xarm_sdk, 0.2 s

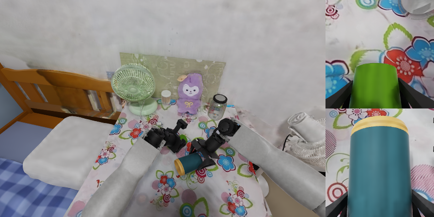R 534 -85 35, -27 58 -76, 91 41 -1, 69. L 644 -29 37, 45 -58 -68, -79 -62 1, 54. Base. Camera 158 60 683, 75 0 -66, 0 -100 1
right.set_servo_cartesian([534.2, -84.7, 35.5, -179.1, -40.2, 113.6])
right.set_gripper_position(652)
left.set_servo_cartesian([643.9, -29.0, 36.7, 179.3, -46.9, -51.3])
left.set_gripper_position(511)
base.move(0.0, 0.0, 0.0)

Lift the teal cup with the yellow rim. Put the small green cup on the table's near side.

right.set_servo_cartesian([536.5, -84.1, 63.0, -179.5, -40.7, 113.8])
right.set_gripper_position(639)
left.set_servo_cartesian([645.5, -30.6, 63.0, 179.7, -47.3, -51.6])
left.set_gripper_position(500)
